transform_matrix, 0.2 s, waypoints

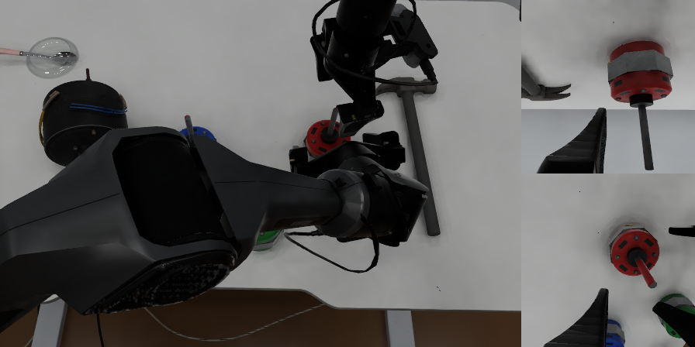R 387 -112 153, -3 4 -100, -97 -25 2, 88. L 349 -111 88, 71 18 -69, -23 97 2, 99. Camera 4 -7 685, 45 0 -89, 1 -100 1
right matrix: 0.249 -0.968 -0.030 0.387 -0.967 -0.251 0.044 -0.112 -0.050 0.018 -0.999 0.153; gripper: 0.088
left matrix: -0.672 -0.225 0.706 0.349 -0.138 0.974 0.180 -0.111 -0.728 0.024 -0.685 0.088; gripper: 0.099

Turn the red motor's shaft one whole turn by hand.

right matrix: 0.252 -0.967 0.027 0.392 -0.968 -0.251 0.019 -0.112 -0.011 -0.031 -0.999 0.152; gripper: 0.090
left matrix: -0.640 -0.226 0.734 0.352 -0.145 0.974 0.173 -0.121 -0.754 0.004 -0.656 0.088; gripper: 0.100
